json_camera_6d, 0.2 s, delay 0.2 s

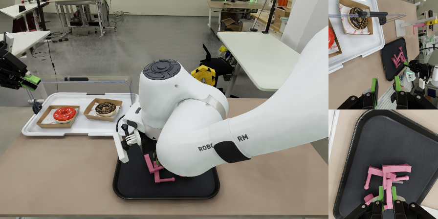R -18 153 602, -4 65 75, -41 -70 58, 17. L -428 -85 624, 80 45 39, 59 -55 -59, 34. Camera 581, 2 -79 -62
{"right": {"position": [-0.018, 0.153, 0.602], "rotation": [-0.911, 0.284, -0.297, -0.409, -0.700, 0.585], "gripper": 0.017}, "left": {"position": [-0.428, -0.085, 0.624], "rotation": [0.048, -0.707, 0.705, 0.594, -0.547, -0.589], "gripper": 0.034}}

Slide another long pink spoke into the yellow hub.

{"right": {"position": [-0.020, 0.138, 0.613], "rotation": [-0.563, 0.556, -0.612, -0.824, -0.439, 0.359], "gripper": 0.018}, "left": {"position": [-0.428, -0.085, 0.624], "rotation": [0.048, -0.708, 0.705, 0.594, -0.547, -0.590], "gripper": 0.034}}
